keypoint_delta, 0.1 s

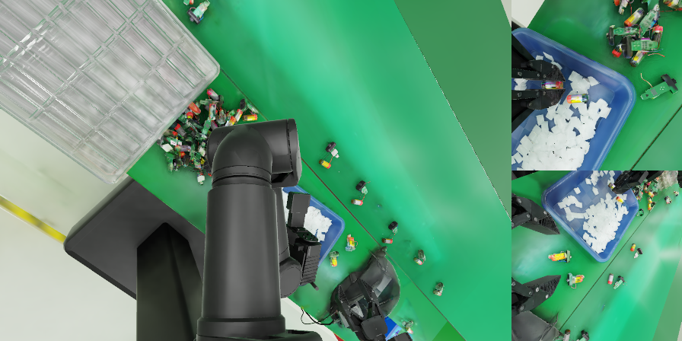R 569 664 -552, -4 76 64, 100 0 6, 75. L 298 733 -322, 1 100 0, 98 -1 -18, 15. Camera 758, 35 91 -23, 93 -36 0

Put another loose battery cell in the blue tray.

R500500500496500499505500500 L499503500510500496488499501
